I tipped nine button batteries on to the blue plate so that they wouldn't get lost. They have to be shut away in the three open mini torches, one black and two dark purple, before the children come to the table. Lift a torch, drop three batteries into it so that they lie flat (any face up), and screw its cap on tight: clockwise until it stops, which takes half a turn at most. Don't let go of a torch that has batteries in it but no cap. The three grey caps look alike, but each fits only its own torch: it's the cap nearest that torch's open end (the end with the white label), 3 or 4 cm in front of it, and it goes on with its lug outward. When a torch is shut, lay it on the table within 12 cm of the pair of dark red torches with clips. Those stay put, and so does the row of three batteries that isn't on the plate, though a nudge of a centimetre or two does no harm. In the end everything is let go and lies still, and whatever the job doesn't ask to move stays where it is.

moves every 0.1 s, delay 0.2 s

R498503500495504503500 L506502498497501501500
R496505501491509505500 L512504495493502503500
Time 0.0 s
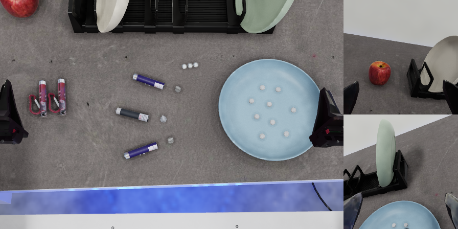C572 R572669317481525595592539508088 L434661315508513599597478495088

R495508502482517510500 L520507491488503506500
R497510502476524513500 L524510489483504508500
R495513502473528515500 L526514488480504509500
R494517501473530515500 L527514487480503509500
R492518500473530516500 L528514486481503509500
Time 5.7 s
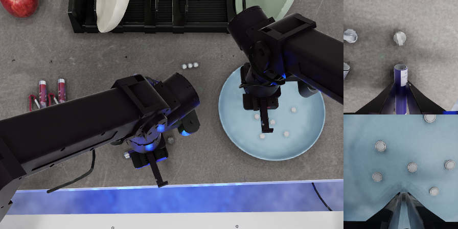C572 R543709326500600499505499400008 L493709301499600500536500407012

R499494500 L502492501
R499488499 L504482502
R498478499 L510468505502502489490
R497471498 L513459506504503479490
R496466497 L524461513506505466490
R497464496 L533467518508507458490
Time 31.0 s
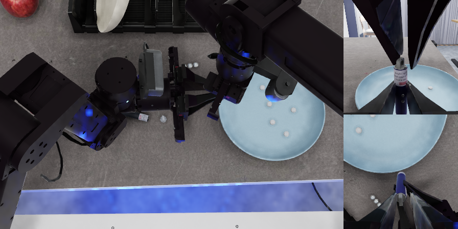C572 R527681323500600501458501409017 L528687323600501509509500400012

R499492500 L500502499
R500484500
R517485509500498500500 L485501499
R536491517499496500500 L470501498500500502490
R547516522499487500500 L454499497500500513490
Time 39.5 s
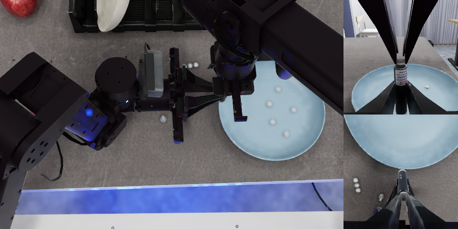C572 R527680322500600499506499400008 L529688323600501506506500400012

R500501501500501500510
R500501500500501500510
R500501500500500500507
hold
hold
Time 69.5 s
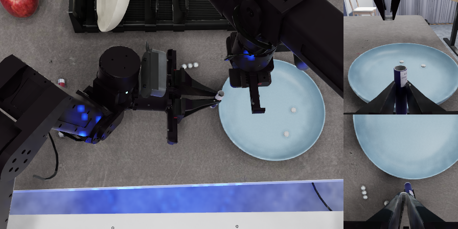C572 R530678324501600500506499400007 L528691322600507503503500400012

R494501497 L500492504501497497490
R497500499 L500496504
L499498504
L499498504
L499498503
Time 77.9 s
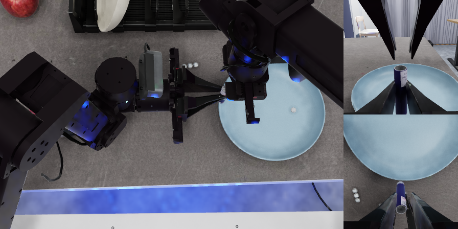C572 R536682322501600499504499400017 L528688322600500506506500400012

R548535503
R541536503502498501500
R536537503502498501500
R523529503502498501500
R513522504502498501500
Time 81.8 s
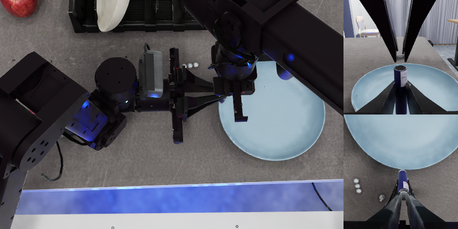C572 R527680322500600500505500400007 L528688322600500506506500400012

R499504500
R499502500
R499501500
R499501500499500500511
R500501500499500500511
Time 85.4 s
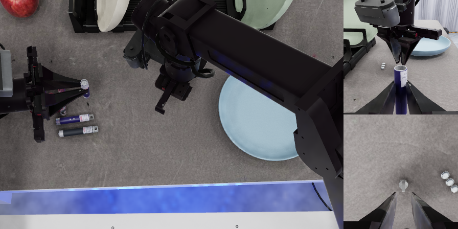C572 R510704331500600500546500589017 L469688324598509519519500402012

hold
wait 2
R499504501500499500500
R497507503500497500500
R497508503
R498506502
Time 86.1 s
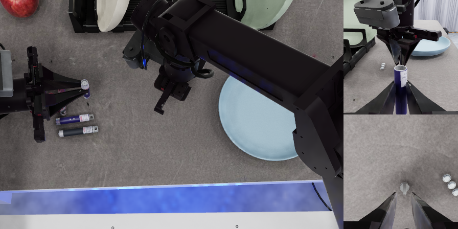C572 R509706331499600500545500589017 L469688324598509519519500402012

R499503502
R499502501
hold
hold
hold
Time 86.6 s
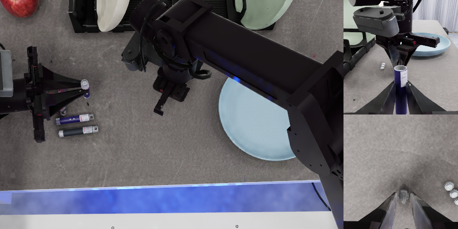C572 R508708332499600500544500590017 L469688324598509519519500402012

hold
R500500500500500500483
R500499500500500500483
R500499500500500500494
hold
hold
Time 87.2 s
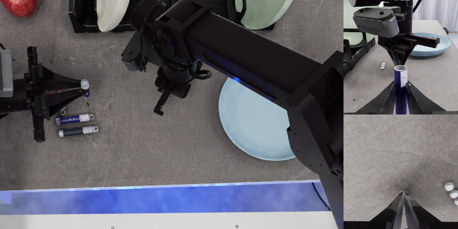C572 R508708332499600500544500590003 L469688324598509519519500402012

hold
R502485499500497500498 L517500500500501499490
R503470499500494500498 L534500499
R504451498501487500498 L549496503502501499490
R506441496500482499498 L555495505501500498490
R515440491500479498498 L559496503500500497490
R523445486499479498498 L558497504500499497490
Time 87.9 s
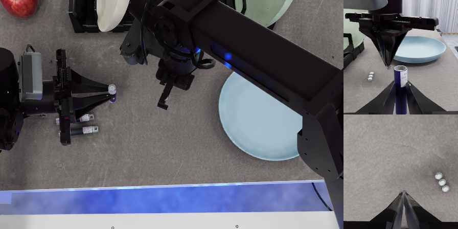C572 R509692332498600501531500595003 L486688322599507512512500401012

R536466480499479498498 L558497504500499497490
R544486476500479498498 L558499503500499497490
R536499481500483499498 L557500503500500497490
R524501489501487500498 L556500503500500497490
R511501496501493500498 L542500504
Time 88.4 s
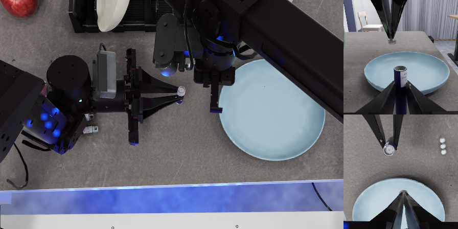C572 R525677324500600500501500600003 L516688321600502506506500400012

R503500498501497500498 L530502504499498499490
L514501505
L505501504
L500501505
L500501504
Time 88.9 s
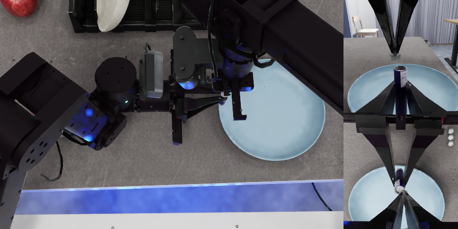C572 R527677323500600501495499600003 L529688321600501504504500400012

L500500504
L500500504
L500500503
L500500502
hold
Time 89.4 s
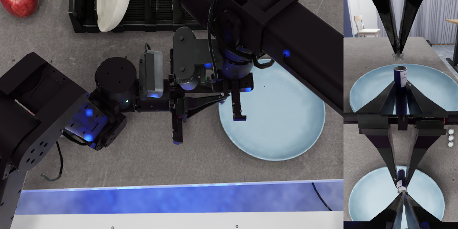C572 R527677323500600501495499600003 L529688322600501506506500400012

hold
hold
R501503500
R502506500
R502506501
R501505501
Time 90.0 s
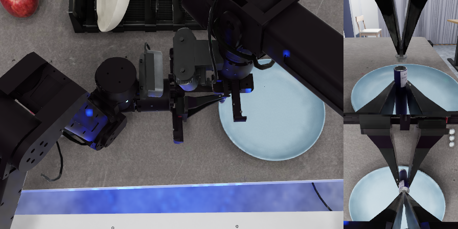C572 R528678322499600501495499600003 L528688322600501506506499400012

R500505500
R500505500
R500505500
R500505500
R500504501499523501498
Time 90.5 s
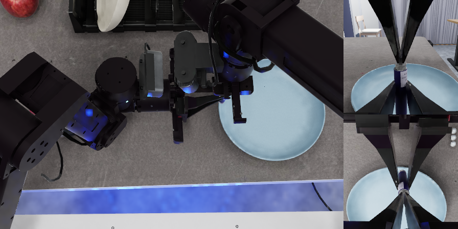C572 R528680323500600501495499600003 L529688322600501506506499400012

R500503501499546501498
R500502501499560501498
R500502501499564501498
R500502501498566501498
R501502501499566501498
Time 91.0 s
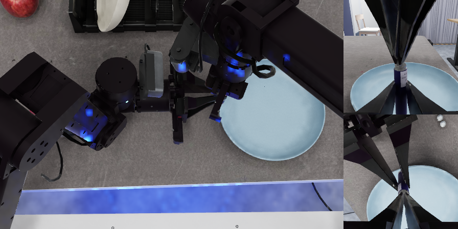C572 R528681322499600501554499584003 L528688322600501506506499400012

R500501501499566501498
R501501501499566501498
R501501501499566501498
R502501501499566501498
R502501501500566500498
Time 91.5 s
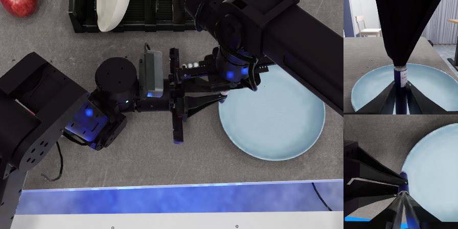C572 R528681322499600500600501499003 L529688322600501506506499400012

R502501501500566500498
R502502501500543499498
R502502502500521499498 L500501502
R502502503500508499498 L500501503
R502502503501504499498 L500501503
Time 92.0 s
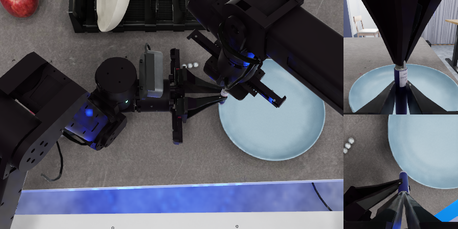C572 R528681322498600500573501432003 L529688322600500505505499400012

R502502502501503499498 L500501502
R502502502 L500501502
R502501502
R501501501
hold
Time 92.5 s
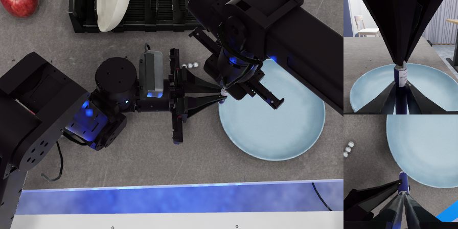C572 R528681322498600501572502430003 L529688322600501506506499400011

hold
hold
R501500500499518499498
R501500500499536500498
R501500500499548500498
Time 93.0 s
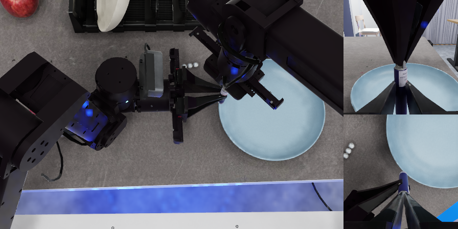C572 R527681322499600501567501426003 L529688322600501506506499400012

R501500499499551500498
R502500499499551500498
R501500499500551501498
R501500498500551501498
R501500499499551500498
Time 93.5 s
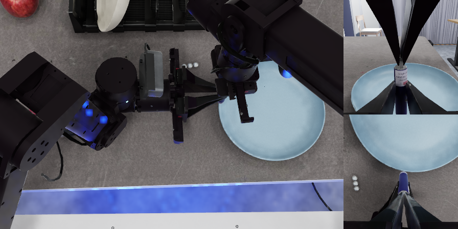C572 R527681322499600501498501400003 L529688323600501506506499400012

R501500499499533500498
R501500499499516499497
R501500499499505499498
hold
hold
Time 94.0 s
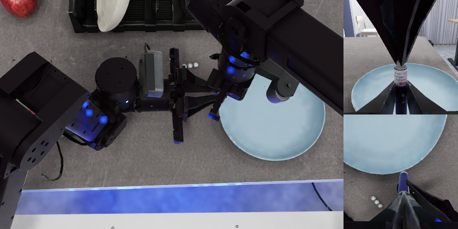C572 R527681323499600501456500410003 L529688323600501506506499400012

hold
hold
hold
hold
hold
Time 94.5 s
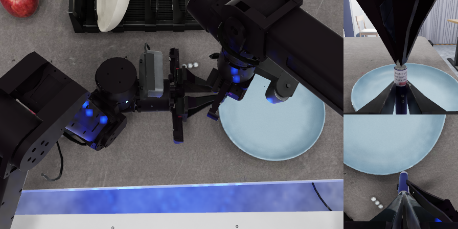C572 R527681322499600501455500411003 L529688322600501506506499400012

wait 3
R501501499500500500515
R501501499500500500515
R500500499500499500511
L500501498
L500501498
L499501498
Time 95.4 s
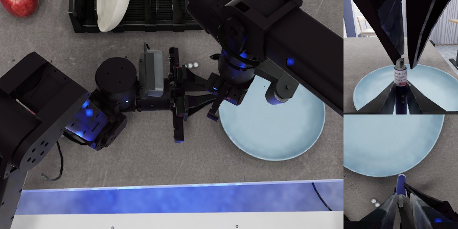C572 R528681322500600500454500411017 L529688323600500508508500400012

hold
R500492501
R500484501
R517484496500500501540 L483502497
R535489491500500501540 L465502496
R540492490500500500529 L448501495499500510490
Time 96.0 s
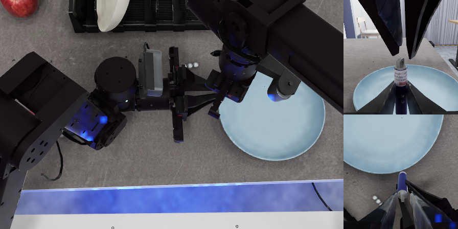C572 R529677322500600501455501411030 L527688322600501507507499400012

R532493491500499501510 L439501493499500519490
R516496495 L435505491498500530490
R505498499 L433513489495500538490
L431517484493500542490
R498500500 L428520481492500543490
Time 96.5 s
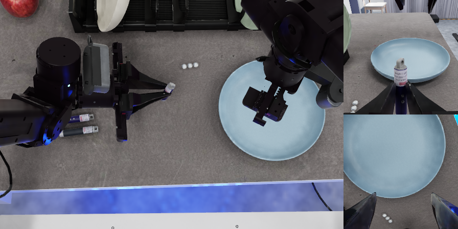C572 R543675319500600500454500411059 L495685321592537511512501401012

R498500500 L428521480492500543490
R498500500 L428520482493501542490
R498500501 L429525484494501542490
L431528485494500542490
L436532487494500541490
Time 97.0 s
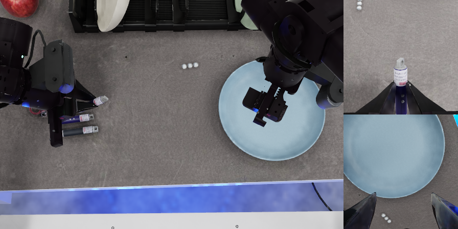C572 R543675319499600500454500411059 L465693316555583508515499401012

L439534490495499540490
L451528492496499531490
L463521494497500522490
L481514497499500511490
L492512498499500504490
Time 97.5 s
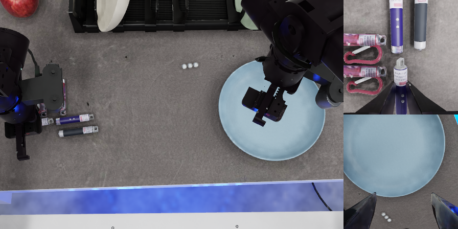C572 R543675319499600500454500411059 L441706312503600501517500401012

L499508498
L500505498
L500504497
L500504497
L500504497499501500514
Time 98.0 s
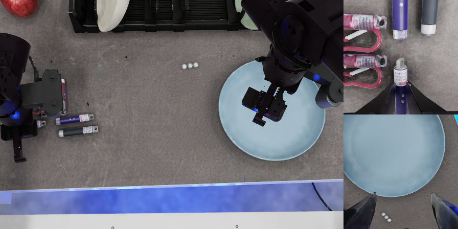C572 R543675319499600500454500411059 L439709312500600501517501401013

L500504497499501500508
L500503497498501500505
L500502495
L500501496
L500501496
L500480496
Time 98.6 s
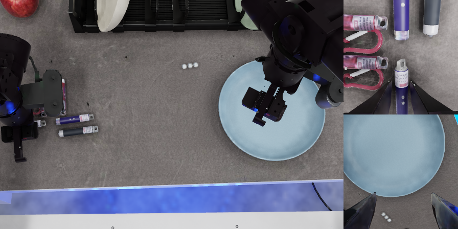C572 R543675319499600500454500411059 L439710312500600502516502401020

L500459497
L501452500500500500540
L501458498500500500540
L500476496499500500527
L500489498499500500508
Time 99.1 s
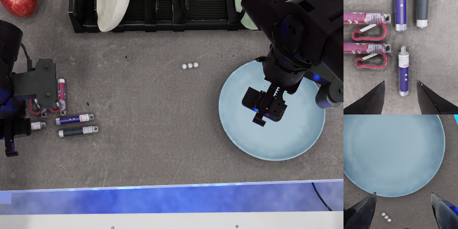C572 R543675319499600500454500411059 L439695311500600500516500401053

L501497500
L501497502
L501496503
L501496503
L501497502
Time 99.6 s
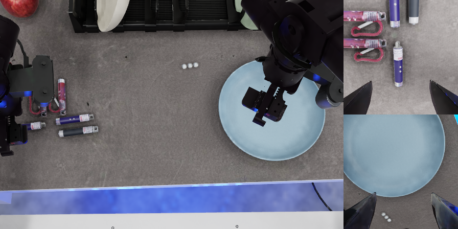C572 R543675319499600500454500411059 L439693311500600499516499401060

hold
hold
hold
hold
hold
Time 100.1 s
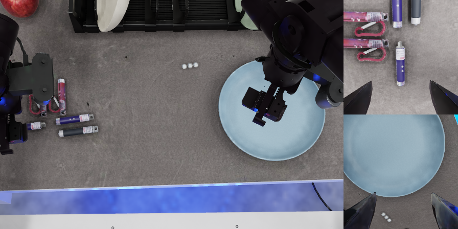C572 R543675319499600500454500411059 L439693311500600499516499401060

hold
hold
hold
hold
hold
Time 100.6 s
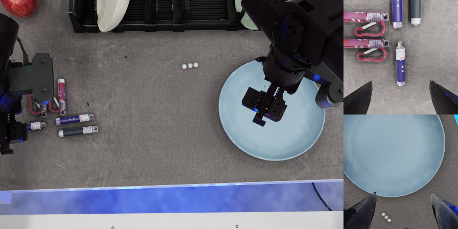C572 R543675319499600500454500411059 L439693311500600499516499401060

hold
hold
hold
hold
hold
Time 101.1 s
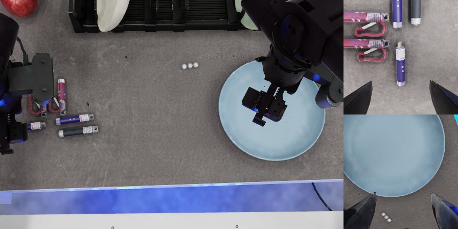C572 R543675319499600500454500411059 L439693311500600499516499401060

done
